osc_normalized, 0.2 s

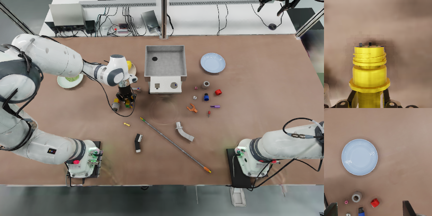R 586 -478 490, 6 2 -100, -25 -97 -4, 84. L 314 264 43, -41 3 -91, -8 -100 0, 33. Camera -54 20 937, 35 1 -94, -1 -100 -1

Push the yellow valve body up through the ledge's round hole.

[0.000, 0.000, 0.000, 0.000, 0.000, 0.000, -0.99, 0.000, 0.000, 0.000, 0.000, 0.000, 0.000, 0.99]
